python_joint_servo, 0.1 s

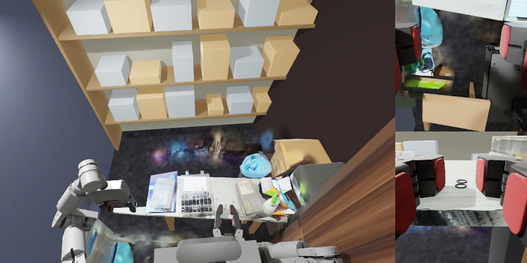R joints -80 111 97 50 4 -131 -18, 385 -162 21, 99 -10 -3, -10 -99 -2, 51. L joints -148 -62 126 -112 -73 133 -65, 376 428 144, -1 0 -100, -4 -100 0, 106. Camera -47 22 1266, 65 -3 -76, -7 -100 -2
right.servo_j([-1.397, 1.938, 1.685, 0.867, 0.073, -2.278, -0.322])
right.gripper.move(0.051)
left.servo_j([-2.584, -1.090, 2.200, -1.963, -1.266, 2.326, -1.130])
left.gripper.move(0.106)

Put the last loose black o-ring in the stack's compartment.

right.servo_j([-1.413, 1.923, 1.712, 0.846, 0.024, -2.270, -0.345])
right.gripper.move(0.014)
